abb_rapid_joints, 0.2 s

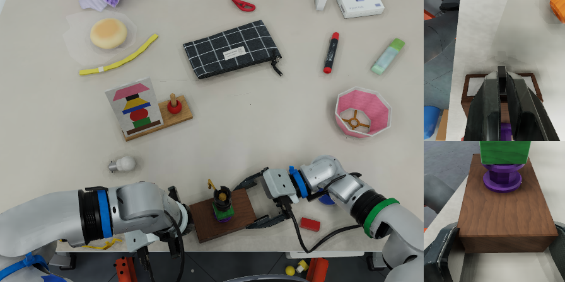R joints -48 -49 59 22 44 -17 71, 235 -55 19, -17 91 -38, 98 18 0, 70. L joints -88 57 -84 -29 96 -65 1, 216 60 24, 5 -24 -97, 99 16 1, 7. Camera 76 32 671, 43 -7 -90, -15 -99 0
T_ROB_R: MoveAbsJ [-47.9,-48.7,59.4,22.3,44.3,-17.1,70.7], vmax, fine, tool0;
T_ROB_R: g_MoveTo 70.3;
T_ROB_L: MoveAbsJ [-88.0,56.9,-83.9,-28.6,96.1,-64.8,1.4], vmax, fine, tool0;
T_ROB_L: g_MoveTo 6.8;

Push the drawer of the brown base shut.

T_ROB_R: MoveAbsJ [-47.7,-48.5,59.4,22.3,44.2,-17.6,70.8], vmax, fine, tool0;
T_ROB_R: g_MoveTo 57.6;
T_ROB_L: MoveAbsJ [-87.1,58.8,-85.0,-30.2,98.6,-62.4,2.8], vmax, fine, tool0;
T_ROB_L: g_MoveTo 22.0;
